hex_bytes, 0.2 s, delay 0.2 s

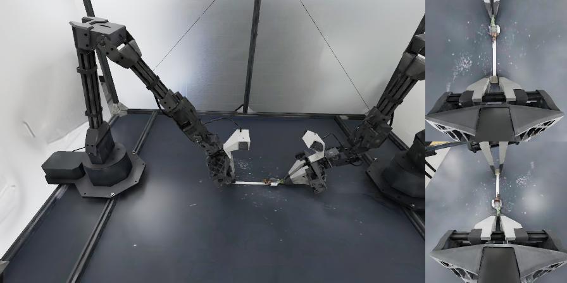R 246 540 490, -83 56 -4, 3 11 99, 5. L 63 534 495, 51 86 -1, -3 0 -100, 16. Camera 552, 0 61 79, 100 0 0

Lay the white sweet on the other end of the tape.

800800800800800800FFF8008008008017FE80A89F
